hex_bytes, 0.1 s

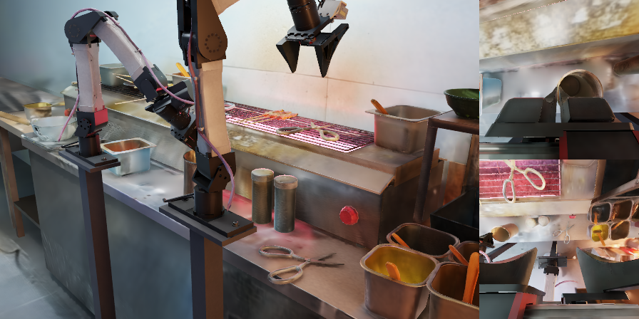R 160 136 1076, 36 88 31, 66 0 -75, 87. L -138 408 1361, 53 64 56, 62 15 -77, 4. Camera 575, 0 32 95, 100 0 0

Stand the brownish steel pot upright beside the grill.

8008008008008008000008007FD8088117FE7F4FFF
